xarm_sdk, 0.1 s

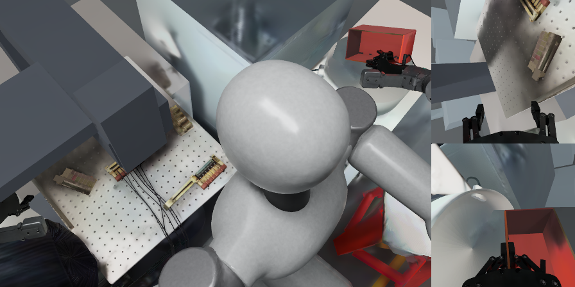R 61 -568 204, 76 -32 -56, 42 -43 80, 3. L 533 318 165, 40 -76 -52, -43 35 -83, 70. Camera -60 256 1085, 29 -34 -89, -76 -65 0
right.set_servo_cartesian([61.0, -567.5, 203.8, 125.2, -11.2, 59.6])
right.set_gripper_position(36)
left.set_servo_cartesian([532.6, 317.5, 164.7, -122.0, -10.8, -145.5])
left.set_gripper_position(843)

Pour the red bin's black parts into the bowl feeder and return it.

right.set_servo_cartesian([47.9, -588.6, 190.0, 125.8, -1.5, 58.6])
right.set_gripper_position(0)
left.set_servo_cartesian([532.6, 317.5, 164.9, -122.1, -10.8, -145.5])
left.set_gripper_position(847)
